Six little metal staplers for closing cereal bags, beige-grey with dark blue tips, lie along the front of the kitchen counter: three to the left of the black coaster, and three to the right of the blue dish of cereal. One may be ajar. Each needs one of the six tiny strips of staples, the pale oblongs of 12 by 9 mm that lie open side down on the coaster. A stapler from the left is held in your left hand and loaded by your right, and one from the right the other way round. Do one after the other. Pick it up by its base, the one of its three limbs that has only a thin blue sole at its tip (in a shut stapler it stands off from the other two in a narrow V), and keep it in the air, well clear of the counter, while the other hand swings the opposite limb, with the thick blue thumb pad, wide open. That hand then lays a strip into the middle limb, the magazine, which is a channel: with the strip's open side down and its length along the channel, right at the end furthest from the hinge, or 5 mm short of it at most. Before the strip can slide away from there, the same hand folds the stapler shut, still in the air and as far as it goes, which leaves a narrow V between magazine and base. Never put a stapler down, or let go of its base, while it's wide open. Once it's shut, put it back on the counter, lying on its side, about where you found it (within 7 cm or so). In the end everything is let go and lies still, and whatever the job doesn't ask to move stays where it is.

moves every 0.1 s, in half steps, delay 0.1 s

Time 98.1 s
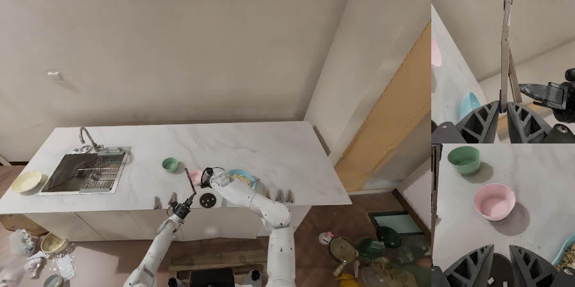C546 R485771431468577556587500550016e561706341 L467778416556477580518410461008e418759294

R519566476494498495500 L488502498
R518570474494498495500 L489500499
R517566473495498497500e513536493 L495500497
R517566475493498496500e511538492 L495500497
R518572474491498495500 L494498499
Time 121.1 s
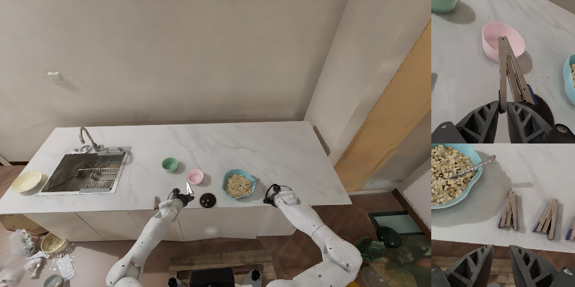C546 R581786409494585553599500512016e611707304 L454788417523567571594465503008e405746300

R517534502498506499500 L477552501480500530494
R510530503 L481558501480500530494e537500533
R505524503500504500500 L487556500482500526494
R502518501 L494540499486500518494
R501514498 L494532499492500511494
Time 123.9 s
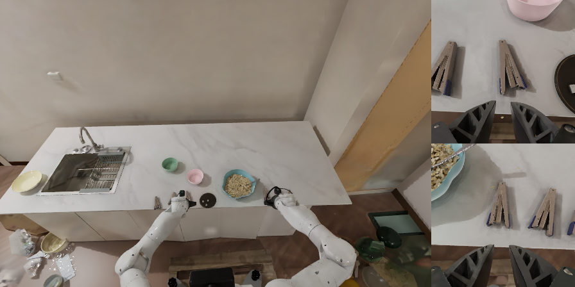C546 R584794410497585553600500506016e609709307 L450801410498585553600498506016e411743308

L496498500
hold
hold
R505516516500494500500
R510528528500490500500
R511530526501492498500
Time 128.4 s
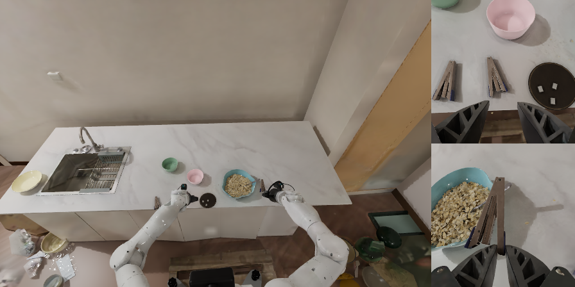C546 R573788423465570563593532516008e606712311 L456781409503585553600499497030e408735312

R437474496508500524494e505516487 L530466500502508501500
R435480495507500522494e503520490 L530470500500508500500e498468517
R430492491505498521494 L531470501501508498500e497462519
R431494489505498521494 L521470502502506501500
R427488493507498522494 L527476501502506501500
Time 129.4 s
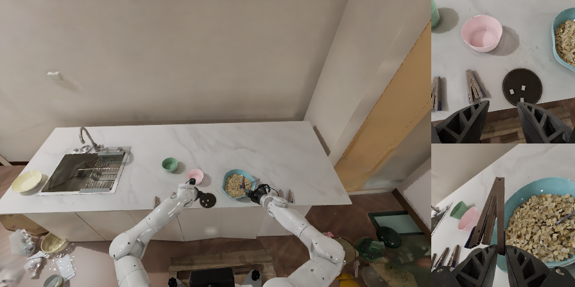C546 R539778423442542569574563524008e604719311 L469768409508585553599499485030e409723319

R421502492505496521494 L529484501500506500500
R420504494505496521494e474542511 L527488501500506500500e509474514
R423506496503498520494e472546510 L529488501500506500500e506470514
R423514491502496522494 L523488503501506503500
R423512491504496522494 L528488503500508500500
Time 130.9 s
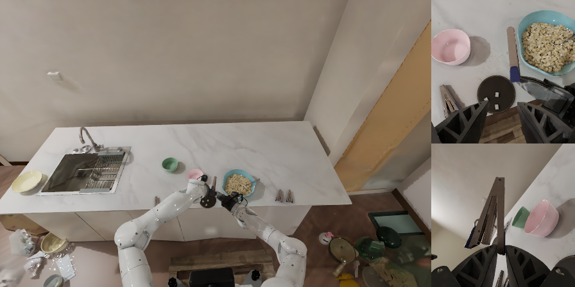C546 R493779421426497568531587538008e580744319 L485763410516585551596499471030e415712326

R486500502501500507494 L508500502
R488502501502500513494 L510504503
R488500501504498518494 L508508506
R482506500501498519494 L508512506e506484505
R482504500501500519494 L509512505e506482505
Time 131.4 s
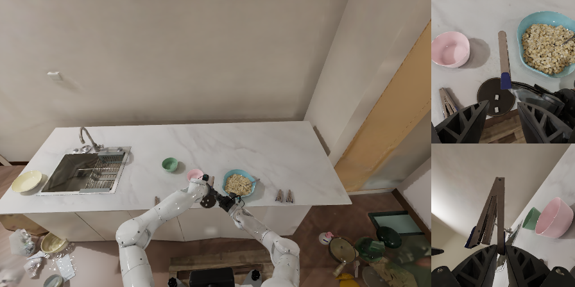C546 R489778421426486566521589541008e573747320 L486764411516585551595500470030e416711327

R487504500501500512494 L504504505
R494506499 L504502502
hold
hold
hold
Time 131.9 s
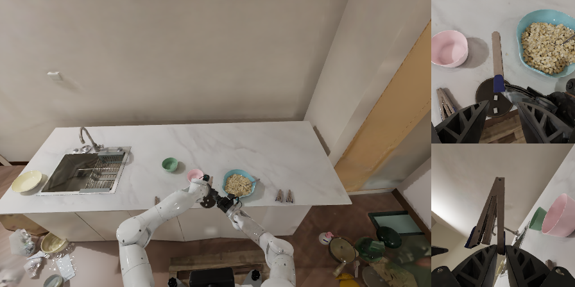C546 R487779421427481566515590542008e568749320 L487765412516585551595500470030e417709328

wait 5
L499518511498492495500
L498538521497482489500
L498542521495488493500
L504536518
L501520512500498500480
L499510502500498500480
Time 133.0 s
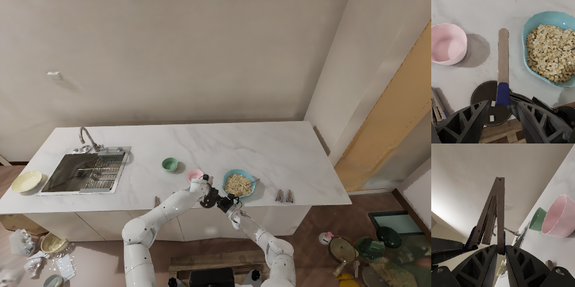C546 R488779421427481566515590542008e568749320 L487773417516585551597495477026e421712329

L500502500500500500488
L500502500
L498476499504500500500
L496448498510500498500
L498430512512500495500
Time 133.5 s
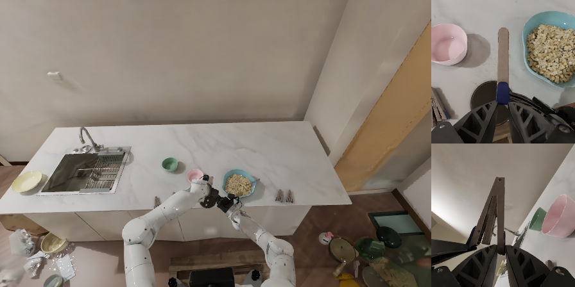C546 R488779421427481566515590542008e568749320 L487771417516584552597495477010e421712329

L500430522512500495500
L504438531513498498500
L505442539513498498500
L511450549511500497500
L510456555513500498500
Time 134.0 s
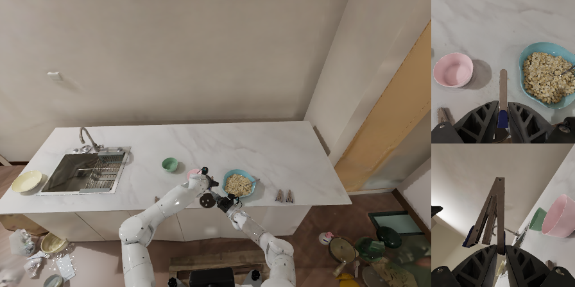C546 R488779421427481566515590542008e568749320 L488755424518577561597495478010e421707329

L511468557513498498500
L511476560511498497500
L512488563511498497500
L510496566511498497500
L512512563511498497500
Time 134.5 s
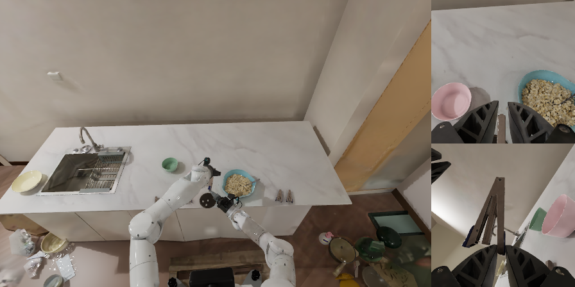C546 R488779421427481566515590542008e568749320 L492749439520569569597495477010e430705333

L509518561512498499500
L508534554510498498500
L506538548508498497500
L500530530
L500526522504498500500
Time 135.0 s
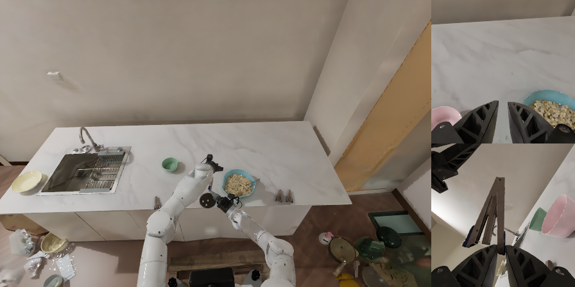C546 R488779421427481566515590542008e568749320 L496755453522562575597494477010e445708335

L502526522507498499500
L501524512
L499516506
L497512505503498499500
L501512503503500499515
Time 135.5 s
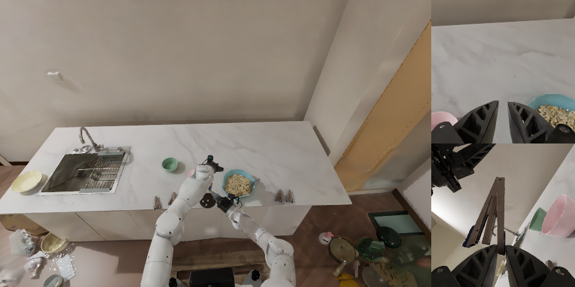C546 R488779421427481566515590542008e568749320 L496759457521559578597495478010e451710334

L499508502500500500515
L495492488500500500509
L494480472
L494482481
L505490494
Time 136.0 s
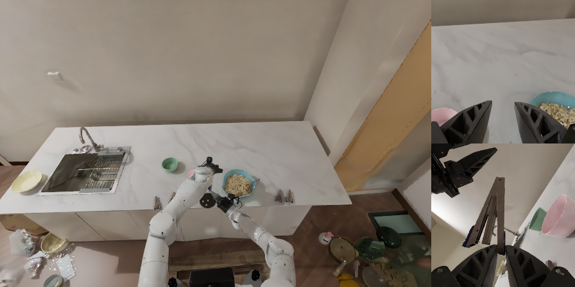C546 R488779421427481566515590542008e568749320 L495759454521559578597495478024e445711334

L503496499
hold
hold
hold
hold
hold
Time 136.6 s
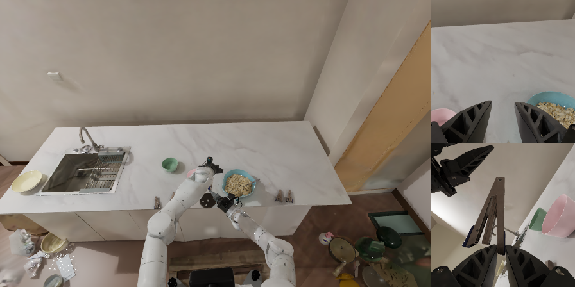C546 R488779421427481566515590542008e568749320 L496758454522559578597495477024e443710334

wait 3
L493502469493500501507
L486502441485500503507
L489498435485502503500
L496498435485504503500
L492504430485504503500
L491502436486502504500
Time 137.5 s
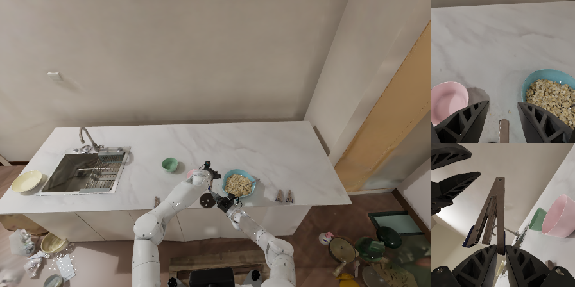C546 R488779421427481566515590542008e568749320 L491759439519569570597495478031e431710332

L491508435485502503500e464514486
L491510435483504502500e468516488
L490512441483502502500
L496506464492502503500
L500508470495502502500
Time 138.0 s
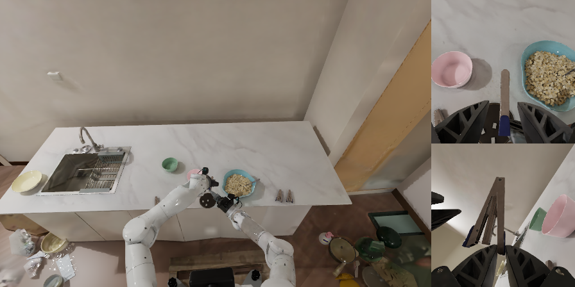C546 R488779421427481566515590542008e568749320 L488761424518578559597495478031e422711329

L494512468492500503500
L493510469490500502500
L494508477493502501500
L496508482
L498508483495500502500
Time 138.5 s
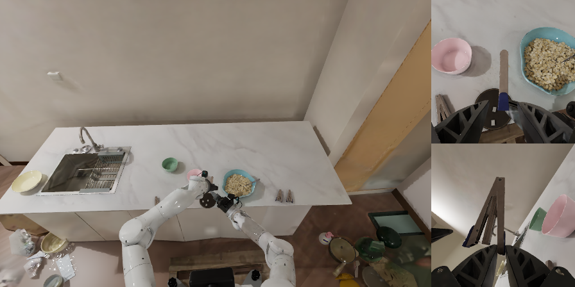C546 R488779421427481566515590542008e568749320 L487762417517582555597495478031e419711328

L499506484e496486500
L498504486497500501500e494484499
L496504486496502503500
L497506489
L498504495
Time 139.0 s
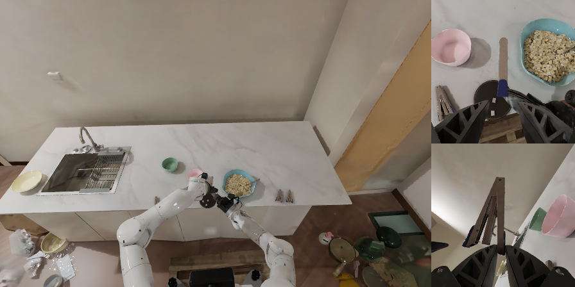C546 R488779421427481566515590542008e568749320 L486764414516584551597495478031e417710328

L499504497
hold
hold
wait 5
L503526511
L506554523
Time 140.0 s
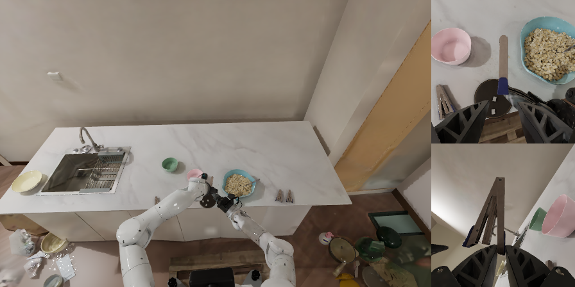C546 R488779421427481566515590542008e568749320 L486765414516584551597495477031e417710328

L506550519
L505530512
L504512509
L504506502
L502500501498500499479
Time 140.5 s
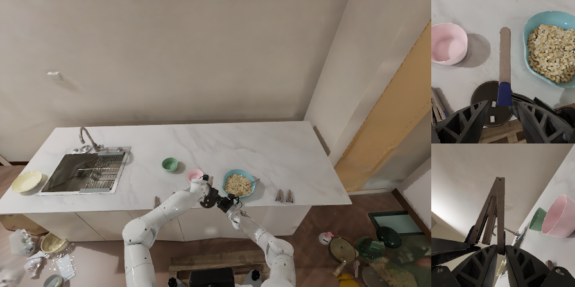C546 R488779421427481566515590542007e568749320 L487773417516585551597495478031e421713329

L502500501498500499479
L502500501500500500488
L504498500
L503496499e499486502
L502494501e497484501
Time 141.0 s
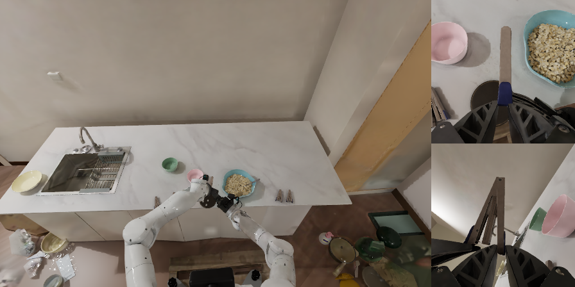C546 R488779421427481566515590542007e568749320 L487773417516585550597495478010e421713329

L497484501504500500500
L497476501
L495458504508498497500
L496440512511498497500
L498438521511498497500
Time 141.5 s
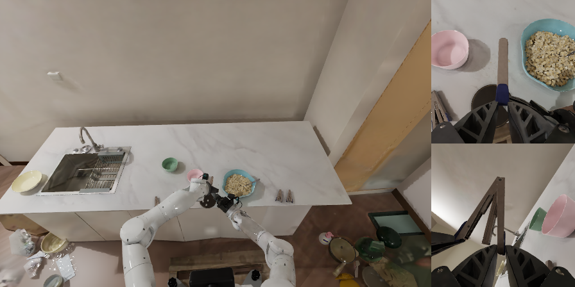C546 R488779421427481566515590542007e568749320 L487767417517582554597495478009e420710329

L501442528511500497500
L503448538513500498500
L507452542511498497500
L511462549511498497500
L511466553511498497500
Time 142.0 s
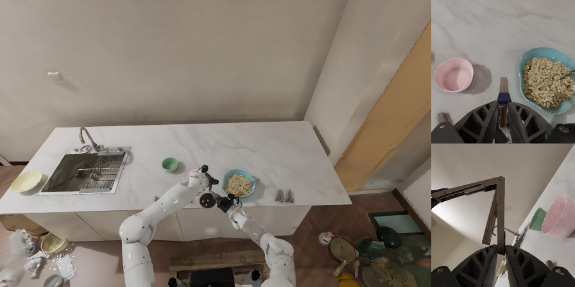C546 R488779421427481566515590542007e568749320 L488754426518576562597495478009e421706330

L511478556510498498500
L512484558510500498500
L512496558509500496500
L511502560511498497500
L511514557510498498500
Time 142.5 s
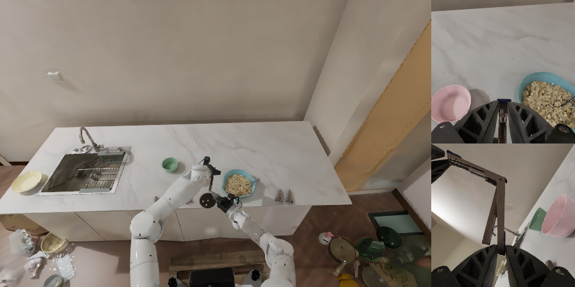C546 R488779421427481566515590542007e568749320 L492749441520569570597494477009e431705333

L510524555510498498500
L506532553510496498500
L505536546508496497500
L501526528
L496524520504498500500
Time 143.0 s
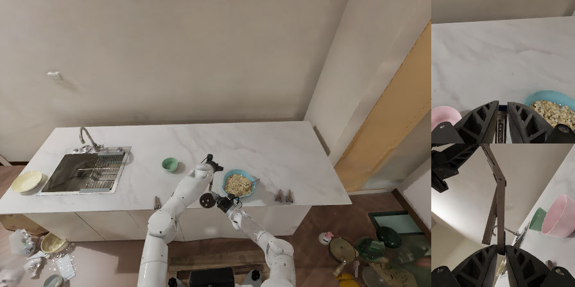C546 R488779421427481566515590542007e568749320 L496755453521562575597494477009e446707335

L500524522507500499500
L502522514
L497514510503498499500
L498510508
L500508504502500501516
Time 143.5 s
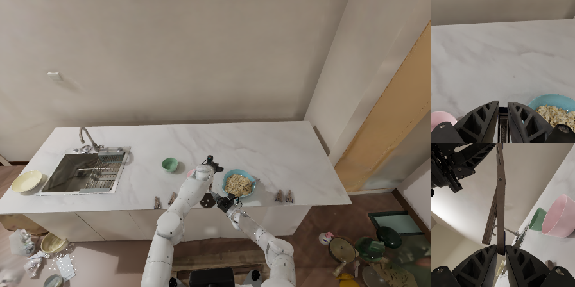C546 R488779421427481566515590542007e568749320 L496760457521560577597494478009e452710334

L500502504502500501516
L494488490503500499509
L491478475
L494480481
L505488494
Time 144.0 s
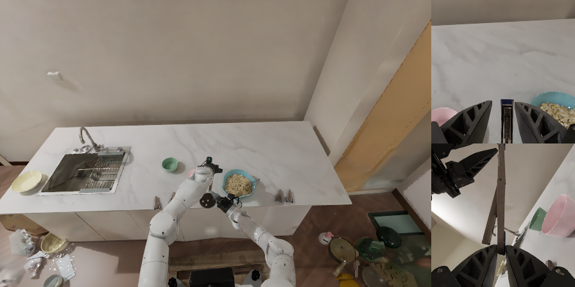C546 R488779421427481566514590542008e568749320 L495759455521559578597495478024e446710334

L502496501
L496496503
L496496503
L496496503
L497496501
hold
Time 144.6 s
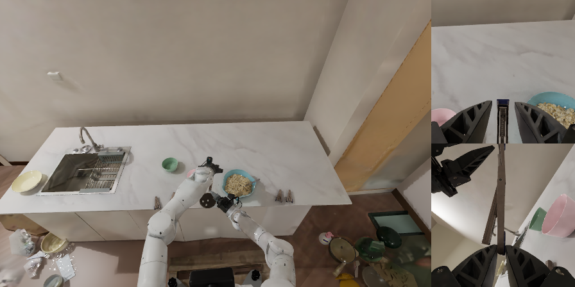C546 R488779421427481566514590542008e568749320 L495758454522559578597494477024e444710334

Le503508499
Le504510500
L501504498
hold
hold
